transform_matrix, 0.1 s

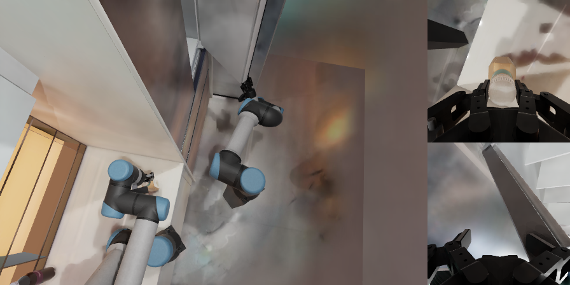R 576 -686 735, 78 -10 62, -35 76 55, 85. L 288 152 999, 0 0 -100, 36 93 0, 37. Camera -15 -25 2083, 24 -17 -96, -58 -81 0
right matrix: 0.523 -0.345 0.779 0.576 0.645 0.758 -0.097 -0.686 -0.557 0.553 0.619 0.735; gripper: 0.085
left matrix: -0.934 0.357 -0.001 0.288 0.357 0.934 0.001 0.152 0.002 0.001 -1.000 0.999; gripper: 0.037

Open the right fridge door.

right matrix: 0.533 -0.324 0.781 0.576 0.640 0.759 -0.122 -0.710 -0.554 0.565 0.612 0.730
left gripper: 0.000
